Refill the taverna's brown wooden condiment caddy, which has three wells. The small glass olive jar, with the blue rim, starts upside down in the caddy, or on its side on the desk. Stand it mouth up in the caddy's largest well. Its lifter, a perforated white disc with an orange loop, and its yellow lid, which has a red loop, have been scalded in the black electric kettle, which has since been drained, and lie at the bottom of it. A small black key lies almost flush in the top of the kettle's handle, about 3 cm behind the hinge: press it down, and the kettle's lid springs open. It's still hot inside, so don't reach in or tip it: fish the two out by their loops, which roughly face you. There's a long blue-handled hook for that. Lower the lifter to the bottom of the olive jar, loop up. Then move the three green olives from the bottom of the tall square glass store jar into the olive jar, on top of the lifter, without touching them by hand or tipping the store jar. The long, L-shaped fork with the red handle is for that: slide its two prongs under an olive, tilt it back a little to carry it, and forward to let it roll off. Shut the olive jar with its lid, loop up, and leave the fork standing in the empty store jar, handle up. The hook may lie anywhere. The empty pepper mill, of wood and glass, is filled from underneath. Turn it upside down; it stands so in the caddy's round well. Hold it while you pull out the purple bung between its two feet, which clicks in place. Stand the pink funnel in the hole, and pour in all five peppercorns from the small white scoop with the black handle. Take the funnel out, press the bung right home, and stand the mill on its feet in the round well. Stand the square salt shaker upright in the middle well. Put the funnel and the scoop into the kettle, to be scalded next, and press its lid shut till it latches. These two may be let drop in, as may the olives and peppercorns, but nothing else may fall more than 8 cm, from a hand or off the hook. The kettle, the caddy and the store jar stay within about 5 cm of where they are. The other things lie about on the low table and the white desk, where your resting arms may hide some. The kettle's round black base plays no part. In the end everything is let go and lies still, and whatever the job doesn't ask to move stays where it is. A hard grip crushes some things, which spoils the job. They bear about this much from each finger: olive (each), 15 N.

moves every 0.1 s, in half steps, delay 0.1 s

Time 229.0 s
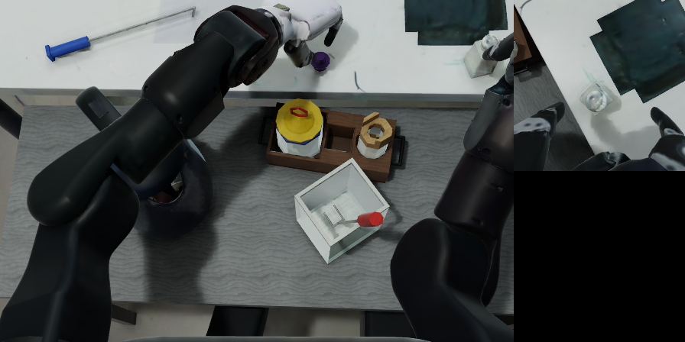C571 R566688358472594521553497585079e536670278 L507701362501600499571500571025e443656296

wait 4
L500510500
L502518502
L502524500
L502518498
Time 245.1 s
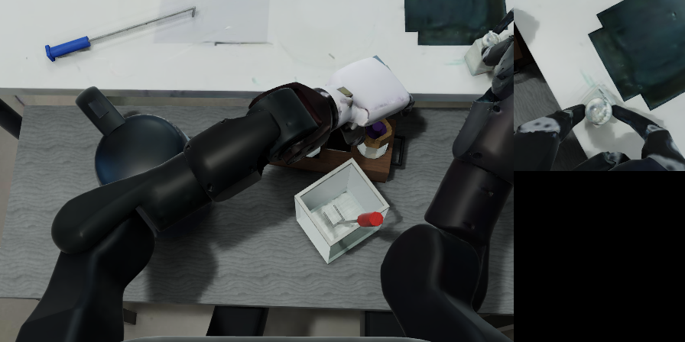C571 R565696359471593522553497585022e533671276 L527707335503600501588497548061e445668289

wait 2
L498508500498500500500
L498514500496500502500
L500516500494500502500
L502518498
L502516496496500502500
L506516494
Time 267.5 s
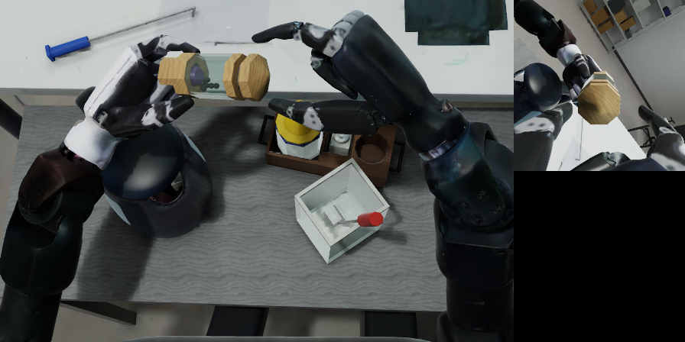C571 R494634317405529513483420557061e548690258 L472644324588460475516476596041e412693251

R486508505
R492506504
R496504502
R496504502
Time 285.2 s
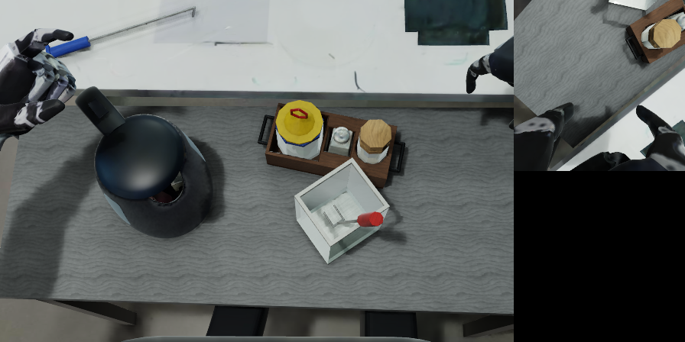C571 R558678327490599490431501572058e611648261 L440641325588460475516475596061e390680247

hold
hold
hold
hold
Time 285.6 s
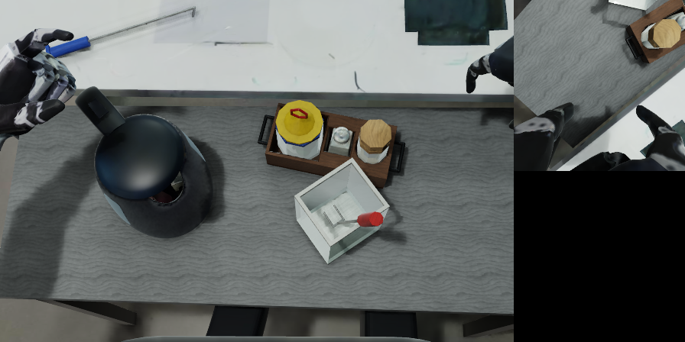C571 R558678327490599490431501572058e611648261 L440641325588460475516475596061e390680247

hold
hold
hold
hold
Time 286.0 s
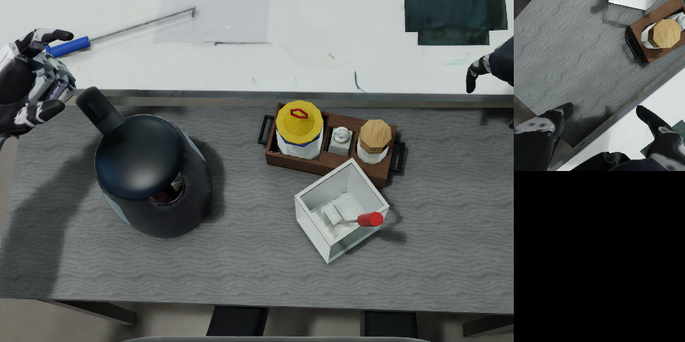C571 R558678327490599490431501572058e611648261 L440641325588460475516475596061e390680247

done
